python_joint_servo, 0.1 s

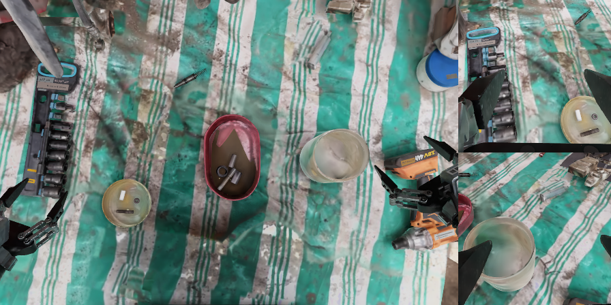R joints -106 38 34 108 32 -7 -14, 359 -309 217, 69 36 -63, 50 -86 6, 101. L joints 115 -61 -46 -110 -22 6 20, 294 320 200, 76 -26 -59, -31 -95 2, 74. Camera 299 1 856, 9 -1 -100, 0 -100 1
right.servo_j([-1.851, 0.672, 0.598, 1.883, 0.550, -0.124, -0.243])
right.gripper.move(0.101)
left.servo_j([2.013, -1.067, -0.801, -1.926, -0.384, 0.113, 0.345])
left.gripper.move(0.074)

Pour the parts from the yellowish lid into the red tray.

left.servo_j([1.962, -1.046, -0.747, -1.839, -0.358, 0.068, 0.373])
left.gripper.move(0.033)
